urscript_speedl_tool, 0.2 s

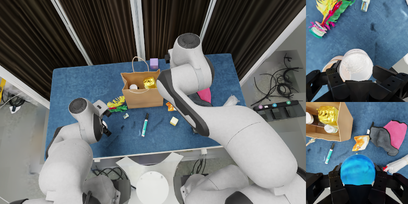R 99 829 393, -1 100 0, 97 1 23, 54. L -285 1032 261, 1 100 1, 76 0 -65, 62. Camera 1165, -1 93 36, 100 1 0

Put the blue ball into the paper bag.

speedl(in_tool([0.143, -0.233, -0.033, 0.02, -0.05, 0.20]), a=5) # right
rq_move(212) # right
speedl(in_tool([-0.113, -0.147, 0.035, 0.00, 0.00, 0.00]), a=5) # left
rq_move(185) # left
